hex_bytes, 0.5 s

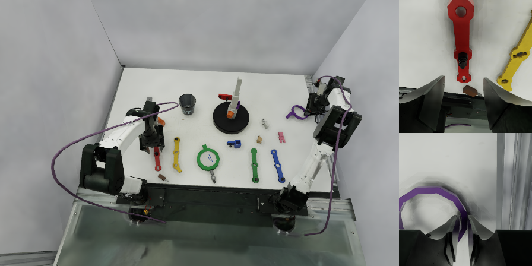R 578 912 607, -1 92 39, 98 8 -16, 13. L -204 859 374, -1 99 10, 99 0 16, 52. Camera 930, 0 88 47, 100 0 0

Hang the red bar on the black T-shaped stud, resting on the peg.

8A37175E07FA7F380EFFF80080080080080080071B
